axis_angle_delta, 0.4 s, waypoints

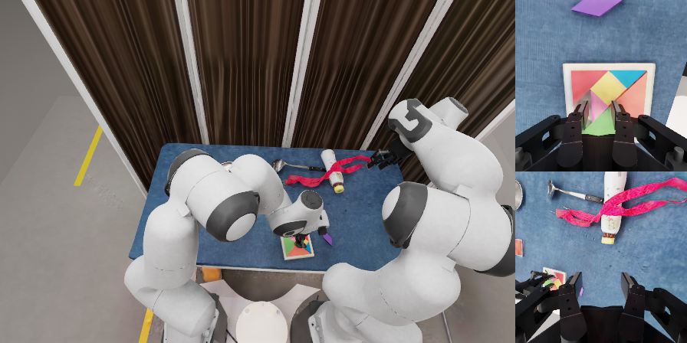R 505 -385 269, 0 35 -94, 28 -90 -33, 50. L 292 -118 30, 0 0 -100, -98 -19 0, 31. Camera -127 35 1111, 56 2 -83, 7 -100 2

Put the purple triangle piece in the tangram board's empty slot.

right position: 0.0 0.0 0.0
left position: 0.1 -0.4 2.2; rotation: 0.00 0.05 -1.00 1.3; gripper: 3.0
